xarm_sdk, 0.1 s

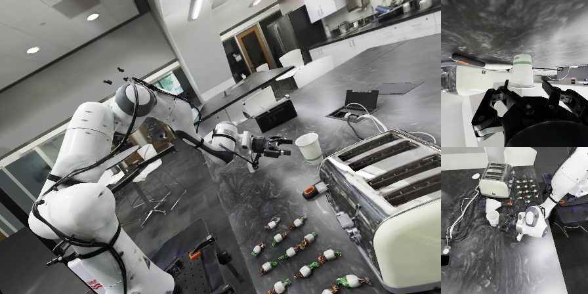R 672 223 89, 69 -60 -40, 66 75 -1, 88. Camera 309 -533 512, 13 94 -31, 84 -27 -47
arm.set_servo_cartesian([672.4, 223.1, 89.3, -178.8, 66.3, 140.2])
arm.set_gripper_position(850)

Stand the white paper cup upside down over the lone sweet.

arm.set_servo_cartesian([676.3, 222.5, 87.8, -180.0, 67.1, 139.0])
